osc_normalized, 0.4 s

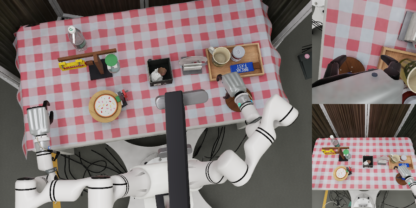R 355 -306 110, -3 25 -97, 98 18 1, 73, tips 3 56 131, 4 145 138, -8 89 82, -26 88 79, -46 93 78. L 352 436 215, 52 -25 -81, 85 9 52, 24, tips -3 72 131, -1 119 138, 9 85 83, 27 86 78, 45 93 75. Camera 37 37 1814, 17 -2 -99, -14 -99 0

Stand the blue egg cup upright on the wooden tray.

[-0.167, -0.495, -0.168, -0.314, -0.034, -0.034, -0.56, 0.000, 0.000, 0.000, 0.000, 0.000, 0.000, 0.000, 0.000, 0.000, 0.000, 0.000, 0.000, 0.000, 0.000, 0.000, 0.000, 0.000, 0.000, 0.000, 0.000, 0.000, 0.42, 0.000, 0.000, 0.000, 0.000, 0.000, 0.000, 0.000, 0.000, 0.000, 0.000, 0.000, 0.000, 0.000, 0.000, 0.000]
